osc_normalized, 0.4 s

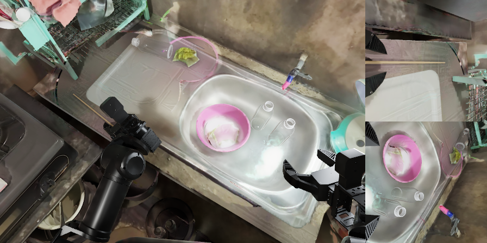R 370 -324 297, 78 24 -58, 30 -95 0, 94. L 524 243 164, 47 60 -64, 79 -62 0, 27. Camera 136 -13 986, 43 1 -90, 2 -100 0

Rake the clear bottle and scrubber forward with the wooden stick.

[0.000, 0.000, 0.000, 0.000, 0.000, 0.000, -1.00, 0.002, -0.004, -0.087, -0.002, -0.005, 0.004, 0.59]
